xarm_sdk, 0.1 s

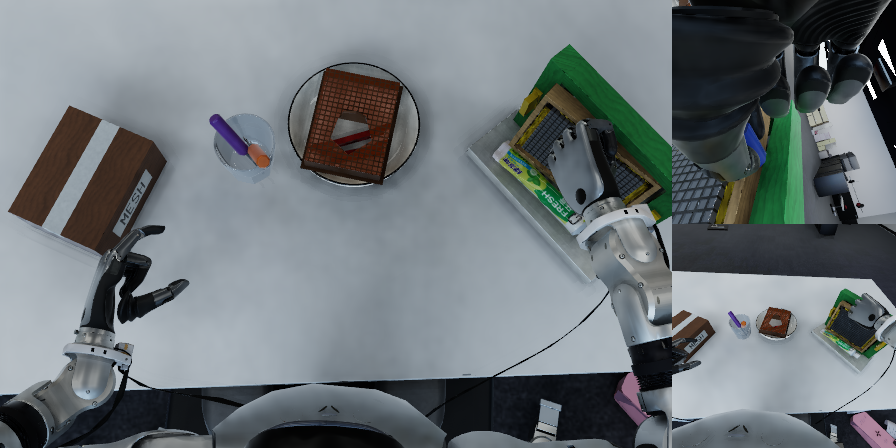R 363 -291 182, 59 -53 -61, -68 -73 -3, 16, tips 7 -78 134, 6 -107 134, 13 -74 87, 27 -78 83, 40 -81 75. L 224 196 125, 45 -85 -26, 89 44 11, 57, tips -9 60 136, -10 133 133, 5 79 82, 19 82 79, 34 82 75. Camera 61 -6 947, 25 1 -97, 4 -100 0
right.set_servo_cartesian([363.2, -290.8, 182.3, -177.0, -52.0, -45.6])
right.set_gripper_position(164)
right.move_thumb(7.4, -77.6, 134.5)
right.move_index(5.6, -106.9, 134.1)
right.move_middle(13.1, -74.0, 87.2)
right.move_ring(26.8, -78.0, 82.5)
right.move_little(39.8, -80.9, 74.6)
left.set_servo_cartesian([223.7, 196.3, 124.9, 157.1, 73.5, 94.3])
left.set_gripper_position(574)
left.move_thumb(-9.2, 60.4, 136.5)
left.move_index(-10.3, 133.2, 132.7)
left.move_middle(5.0, 78.8, 82.1)
left.move_ring(19.4, 82.4, 79.2)
left.move_little(33.9, 82.5, 75.2)

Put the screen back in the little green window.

right.set_servo_cartesian([361.2, -290.0, 181.0, -177.5, -52.5, -45.5])
right.set_gripper_position(0)
right.move_thumb(7.4, -77.5, 134.5)
right.move_index(5.6, -106.8, 134.0)
left.set_servo_cartesian([223.7, 196.2, 124.9, 157.1, 73.5, 94.3])
left.set_gripper_position(597)
left.move_thumb(-9.1, 60.8, 136.5)
left.move_index(-10.2, 132.8, 132.8)
